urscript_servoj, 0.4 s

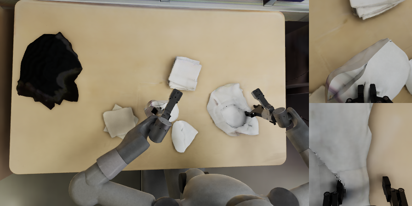R joints 43 71 -71 -95 63 55 9, 378 -350 25, 16 10 -98, 53 -85 0, 57. L joints -74 67 77 -123 -136 58 57, 376 193 218, 30 -16 -94, -47 -88 0, 9. Camera 375 357 1403, 3 -11 -99, 0 -99 11
servoj([0.7555, 1.2321, -1.2385, -1.6644, 1.0966, 0.9603, 0.1607]) # right
rq_move(50) # right
servoj([-1.2836, 1.1666, 1.3417, -2.1417, -2.3668, 1.0179, 0.9888]) # left
rq_move(222) # left

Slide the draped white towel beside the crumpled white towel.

servoj([0.7452, 1.2233, -1.2451, -1.6505, 1.0937, 0.9420, 0.1531]) # right
rq_move(64) # right
rq_move(255) # left
